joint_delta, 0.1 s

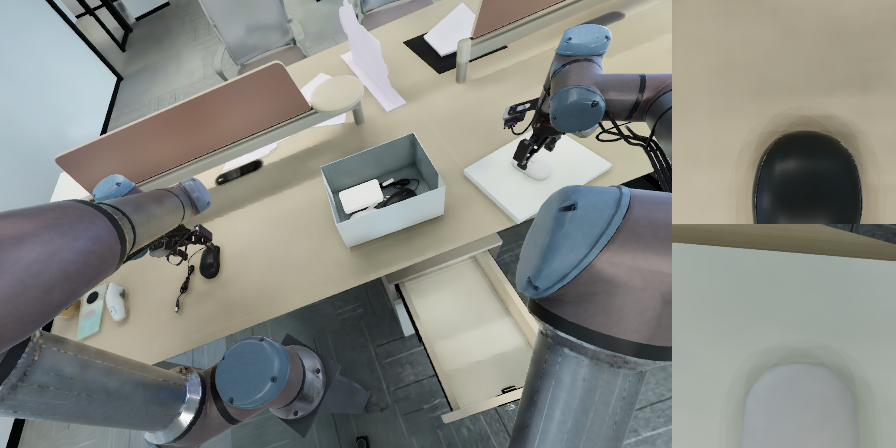R joints 100 -40 58 -108 -89 -51, 764 -22 315, 1 2 -100, -87 49 0, 87. L joints 145 -84 124 -130 -90 12, 144 729 326, 0 -1 -100, -69 72 0, 82. Camera 88 -1 1012, 35 45 -82, 49 -84 -25

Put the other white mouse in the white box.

R506517498494487506501 L500500500500500500501
